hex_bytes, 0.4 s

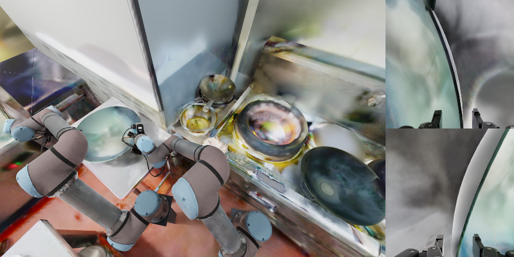R -375 888 538, -46 68 57, -77 -63 12, 38. L -773 884 563, 59 73 34, -78 63 -1, 38. Camera 1027, 0 83 56, 100 0 0

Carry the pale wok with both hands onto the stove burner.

7FF7FD7FE800800800FFF7FD801807800800800FF5
